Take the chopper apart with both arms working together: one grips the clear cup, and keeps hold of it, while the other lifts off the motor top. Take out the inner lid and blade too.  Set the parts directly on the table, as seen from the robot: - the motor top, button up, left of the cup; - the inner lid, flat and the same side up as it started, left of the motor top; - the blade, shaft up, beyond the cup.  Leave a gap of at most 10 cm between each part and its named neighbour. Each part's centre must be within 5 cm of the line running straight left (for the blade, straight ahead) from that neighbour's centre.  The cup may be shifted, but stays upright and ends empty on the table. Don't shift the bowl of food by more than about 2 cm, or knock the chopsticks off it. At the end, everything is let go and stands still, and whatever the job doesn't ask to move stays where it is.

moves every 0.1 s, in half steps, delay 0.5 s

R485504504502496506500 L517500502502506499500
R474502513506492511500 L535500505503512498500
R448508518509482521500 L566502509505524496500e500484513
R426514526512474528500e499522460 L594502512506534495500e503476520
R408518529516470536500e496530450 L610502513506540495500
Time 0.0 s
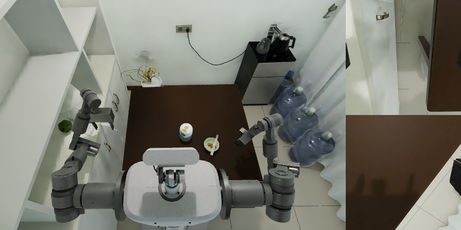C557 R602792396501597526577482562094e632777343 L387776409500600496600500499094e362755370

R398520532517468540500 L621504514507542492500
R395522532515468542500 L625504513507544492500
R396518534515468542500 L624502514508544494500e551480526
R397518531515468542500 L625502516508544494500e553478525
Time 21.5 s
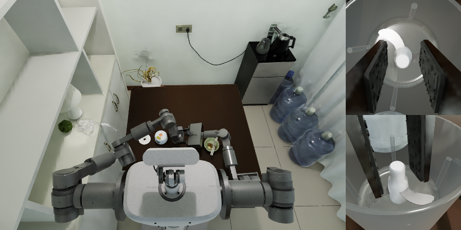C557 R498819415410541514516501599088e585794328 L501818415525597505518500402022e418760370

L500500500500500500494
L500500500500500500495
L500486500500500500506
L500470500
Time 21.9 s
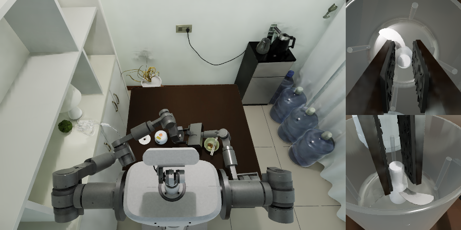C557 R498819415410541514516501599088e585794328 L501818415525597505518500402013e418760370

L500450500
L500436500
L501430502
L501432502
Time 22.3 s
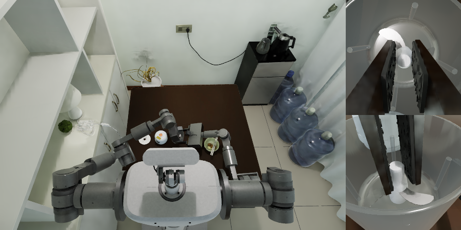C557 R498819415410541514516501599088e585794328 L501818415525597505517500402013e418759371

L501450502
L501464502
L500484500
hold
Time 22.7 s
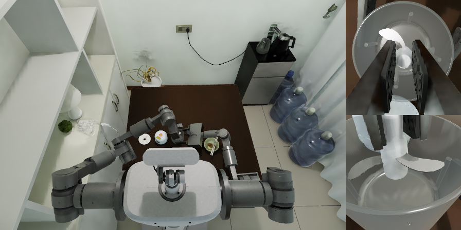C557 R498819415410541514516501599088e585794328 L501807415525597505517500402013e419756373

hold
hold
L498500517
L499500534
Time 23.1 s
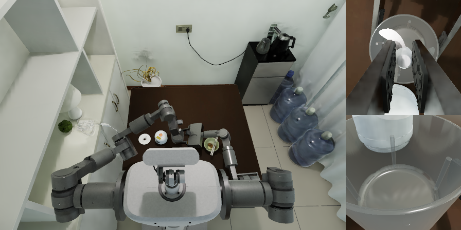C557 R498819415410541514516501599088e585794328 L501797416525597505517501402013e420751376

L498500565
L498498594
L497510602499498498500e516418533
L498522601e529406530
L499546567
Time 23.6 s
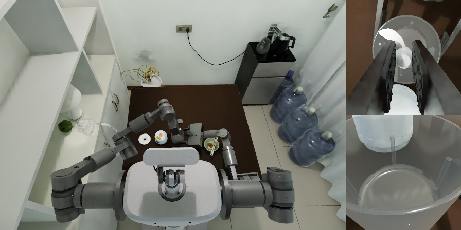C557 R498819415410541514516501599088e585794328 L501798417525597505518500402013e420749377

L500576526
L502574506
L501562502
L500542500e512500496
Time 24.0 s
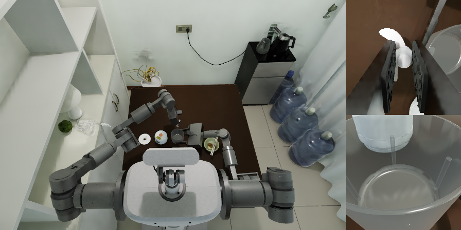C557 R498819415410541514516501599088e585794328 L500801440525597504518499402013e424738381

L502524499
L499516498
L499512498
R500500500500500500514 L500506500498500501521e507492499
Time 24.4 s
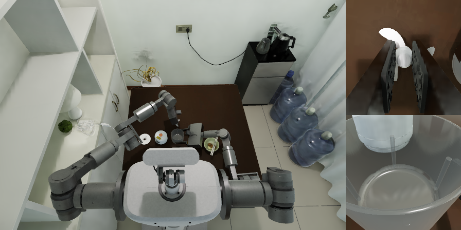C557 R498819415410541514516501599088e585794328 L500814443526597504519500402013e428734382

R498502501500500500506 L500502500498500501521e506490501
L502500499500500500507
hold
hold
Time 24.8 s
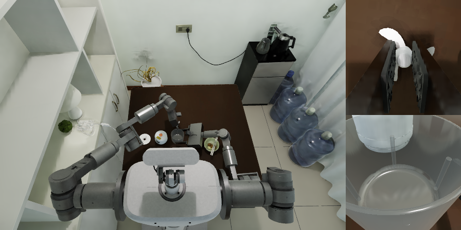C557 R498819415410541514516501599088e585794328 L500819443526596504519500402013e429735381

hold
hold
R516492498 L497486500
R532482495 L492472499
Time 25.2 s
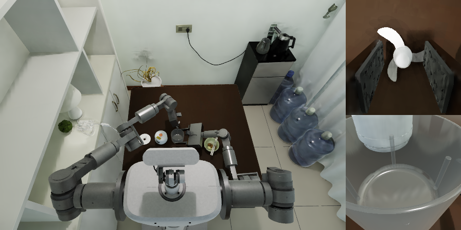C557 R498819415410541514516501599094e585794328 L500819443525597504518499402033e430734381

R545476492 L486458498
R551472490 L486450498
R554464491 L480432498500500500540
R552456492 L476418496500500500540
R552444492 L476422499500500500540
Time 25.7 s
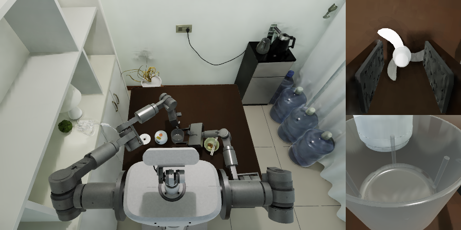C557 R500818415410541514516500599094e586794328 L500817443526597504518499402033e428734381

R549438494 L482432499500500500520
R535454495 L487452500501500502505
R523470497 L490468500
R512486498 L494486499
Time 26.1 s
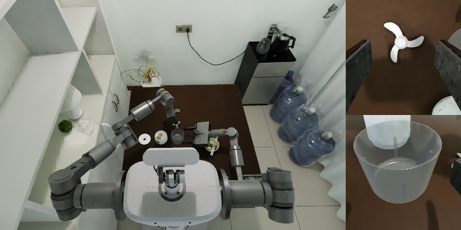C557 R510811413410541514516501599094e592794327 L497805442525597504518499402063e422733384

R503498500
hold
hold
hold
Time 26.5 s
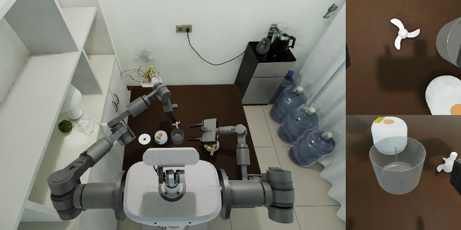C557 R519800412410541515516501599094e598794328 L493792442525597504518500402093e418729386

hold
hold
hold
hold
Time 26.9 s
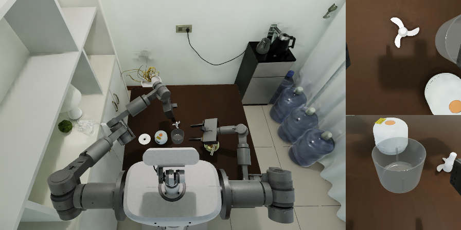C557 R520799412410542515516501599094e599793328 L493791442525597504518500402093e417729386

hold
hold
hold
hold
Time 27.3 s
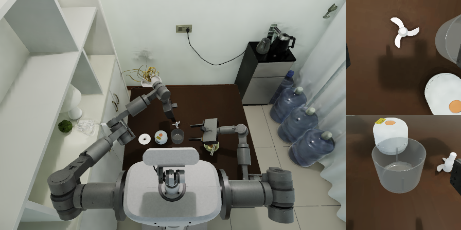C557 R520799412410542515516501599094e599793328 L493791442525597504518500402093e417729386

hold
hold
hold
hold
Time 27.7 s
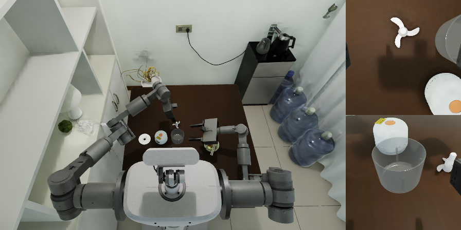C557 R520799412410542515516501599094e599793328 L493791442525597504518500402093e417729386

done
